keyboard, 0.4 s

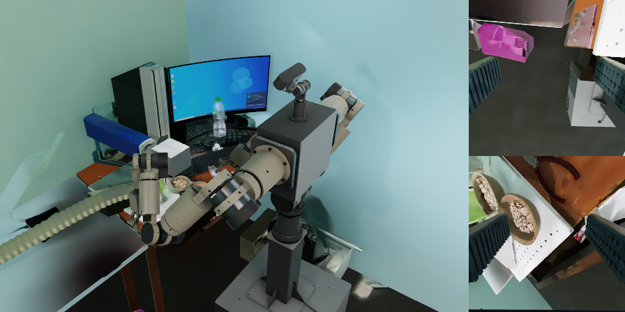R -55 1190 1571, -62 78 -6, 78 62 -8, 66. L -351 1138 1181, -3 100 2, 57 1 82, 76. Camera 1271, 0 56 83, 100 0 0

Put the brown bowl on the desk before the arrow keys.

R> a30 r4 s35 i4 e2 l7 x1
